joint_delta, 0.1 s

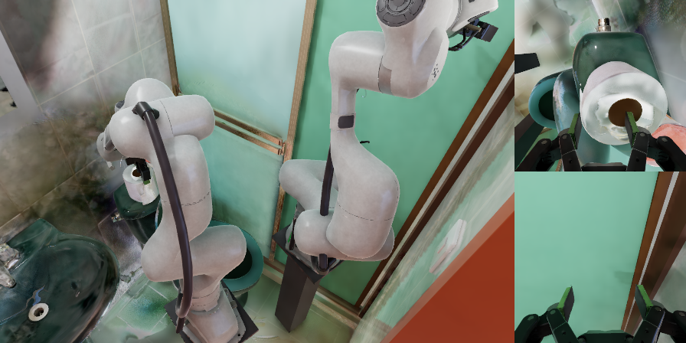R joints -40 -81 -3 -104 -42 88 15, -142 -377 833, 7 -94 -34, -100 -7 0, 87. L joints -22 14 15 -131 -3 145 -89, 534 148 110, 3 3 -100, 99 -12 2, 65. Camera -431 428 1137, 51 -46 -73, -63 -78 5

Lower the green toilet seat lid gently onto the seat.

R500500500500500500500501 L507395512459494438504494
